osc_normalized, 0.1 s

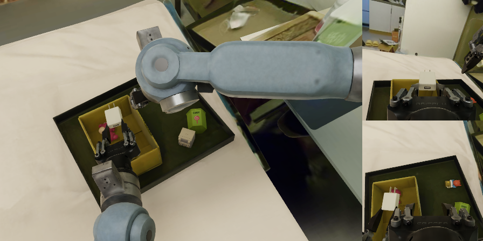R 664 -40 210, 47 -3 -88, -7 -100 0, 55. L 667 53 165, 92 -21 -32, -15 -97 20, 35. Camera 186 104 892, 49 -22 -84, -41 -91 0

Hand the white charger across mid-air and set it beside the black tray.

[0.045, -0.069, -0.055, -0.007, 0.001, 0.008, -0.27, 0.046, 0.097, -0.018, 0.017, 0.005, 0.016, 1.00]
